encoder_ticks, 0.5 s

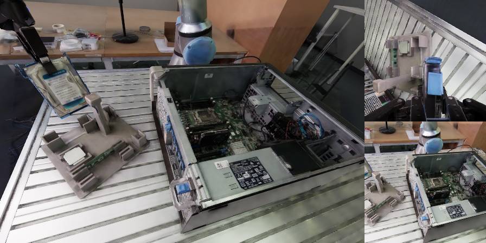R joints -6 -74 101 -92 -64 -225, 477 198 156, -33 47 -82, 45 -68 -58, 26. Camera 267 688 414, -28 -64 -72, -95 29 12
1975,1212,3200,998,1315,-516,26

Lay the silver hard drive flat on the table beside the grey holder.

1869,1356,3181,1121,1390,-717,0
